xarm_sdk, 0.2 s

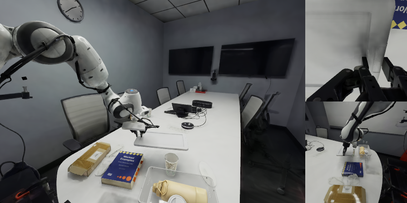R 689 -55 202, 28 12 -95, -40 92 0, 29. Camera 105 -544 649, 81 52 -26, 54 -84 -1
arm.set_servo_cartesian([688.8, -55.2, 201.7, -179.8, 17.5, -156.3])
arm.set_gripper_position(283)

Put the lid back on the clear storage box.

arm.set_servo_cartesian([649.3, -80.8, 219.2, -180.0, 17.5, -157.7])
arm.set_gripper_position(3)
